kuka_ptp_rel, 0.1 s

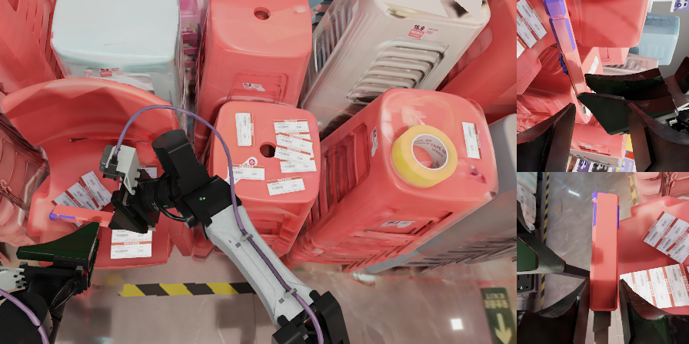R joints 31 111 93 -28 -52 -15, 334 107 238, -4 90 -43, 93 -13 -35, 31. L joints -24 42 33 -11 -18 -88, 288 141 273, 94 -9 -33, 31 -17 94, 54. Camera 141 -26 975, 35 -18 -92, -7 -98 17

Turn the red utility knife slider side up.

R: PTP_REL {A1 0.01, A2 -0.29, A3 -0.27, A4 0.66, A5 0.04, A6 0.34}
R: GRIP(0.0)
L: PTP_REL {A1 0.15, A2 0.11, A3 -0.14, A4 0.33, A5 0.10, A6 0.16}
L: GRIP(54.0)
